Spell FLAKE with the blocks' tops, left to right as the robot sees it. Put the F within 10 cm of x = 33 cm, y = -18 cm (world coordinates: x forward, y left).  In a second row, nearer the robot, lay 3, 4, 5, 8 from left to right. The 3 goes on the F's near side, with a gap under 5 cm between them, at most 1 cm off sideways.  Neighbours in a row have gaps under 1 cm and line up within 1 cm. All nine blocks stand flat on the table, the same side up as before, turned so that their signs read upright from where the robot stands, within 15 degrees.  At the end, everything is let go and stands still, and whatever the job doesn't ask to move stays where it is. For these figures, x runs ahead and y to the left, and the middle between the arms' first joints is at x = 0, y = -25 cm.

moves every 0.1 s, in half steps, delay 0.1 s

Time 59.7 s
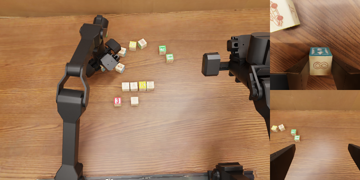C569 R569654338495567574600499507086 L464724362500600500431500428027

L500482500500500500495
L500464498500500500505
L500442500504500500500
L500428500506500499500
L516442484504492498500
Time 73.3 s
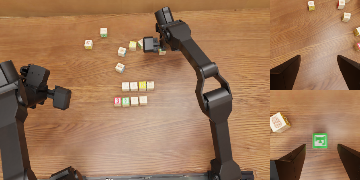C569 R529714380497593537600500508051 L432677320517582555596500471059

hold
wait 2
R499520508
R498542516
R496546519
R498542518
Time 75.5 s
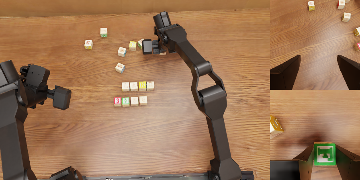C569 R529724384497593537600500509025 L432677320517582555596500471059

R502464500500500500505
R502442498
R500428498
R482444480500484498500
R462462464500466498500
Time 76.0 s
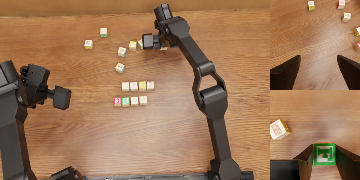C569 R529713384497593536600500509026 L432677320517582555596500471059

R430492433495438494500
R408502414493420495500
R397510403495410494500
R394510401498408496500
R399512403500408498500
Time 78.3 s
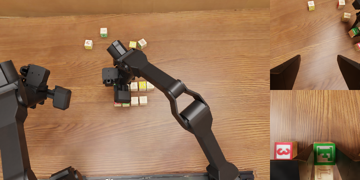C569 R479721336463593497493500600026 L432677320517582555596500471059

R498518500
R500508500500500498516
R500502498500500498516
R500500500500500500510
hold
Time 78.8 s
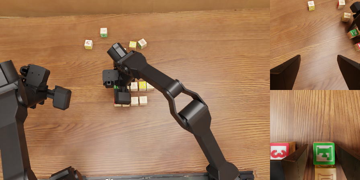C569 R479724336463593497493501600042 L432677320517582555596500471059

hold
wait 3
R500486500
R500472500
R500450500
R500442500
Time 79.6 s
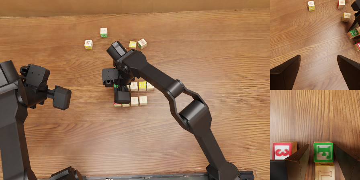C569 R479721336463593497493501600040 L432677320517582555596500471059

R515430492500502496540
R531420489497504494540
R556416480495506489531
R574414476492508487510
R564442479493506489500
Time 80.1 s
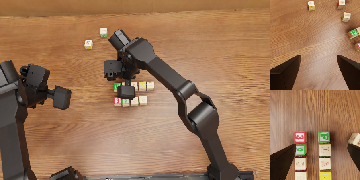C569 R486701334468595496497504600085 L432677320517582555596500471059

R547470485495504491500
R521492492
R508498497
hold
hold
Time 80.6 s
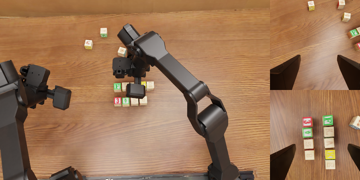C569 R494695331473596494500506600085 L432677320517582555596500471059

hold
hold
hold
hold
hold
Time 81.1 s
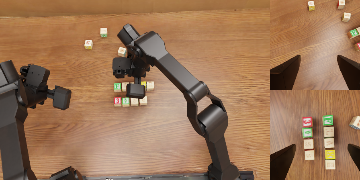C569 R494695331473596494500507600085 L432677320517582555596500471059

hold
hold
hold
hold
hold
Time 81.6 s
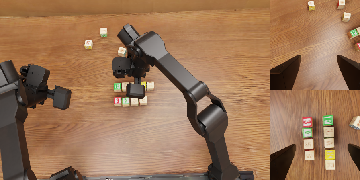C569 R494695332473596494500507600085 L432677320517582555596500471059

hold
hold
hold
hold
hold
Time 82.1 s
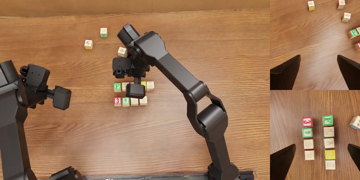C569 R494695332473596494500507600085 L432677320517582555596500471059

done
